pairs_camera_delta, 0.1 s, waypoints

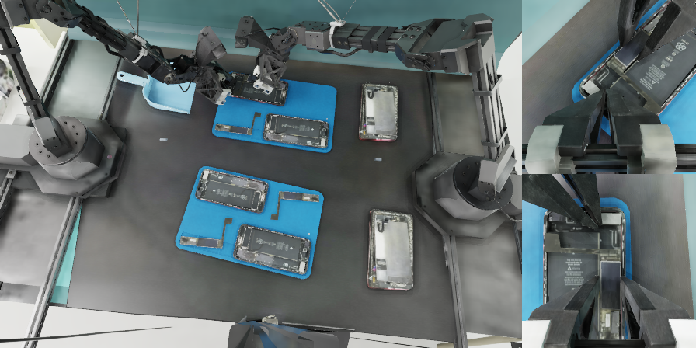R -12 -262 932, -47 24 85, 20 -91 37, 18. L -83 -256 931, 64 -13 76, 53 79 -31, 0. Camera 778, 2 -39 -92

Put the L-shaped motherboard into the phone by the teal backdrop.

R: position x=+1 y=-1 z=-9 rotation rx=+0.2 ry=-0.6 rz=-0.2 grip=-14 | L: position x=+0 y=+0 z=+0 rotation rx=-0.5 ry=-0.4 rz=+0.1
